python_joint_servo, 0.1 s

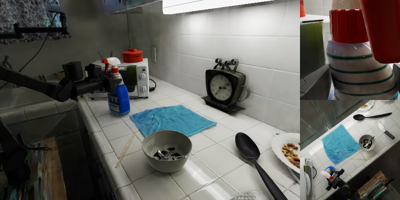R joints 9 79 43 35 -2 0, 438 77 173, 98 20 -1, 20 -98 0, 49. Camera 180 -682 388, 45 80 -38, 86 -51 -5
arm.servo_j([0.158, 1.380, 0.754, 0.619, -0.043, 0.004])
arm.gripper.move(0.049)

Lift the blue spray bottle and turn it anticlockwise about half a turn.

arm.servo_j([0.067, 1.395, 0.770, 0.637, -0.289, -0.003])
arm.gripper.move(0.009)
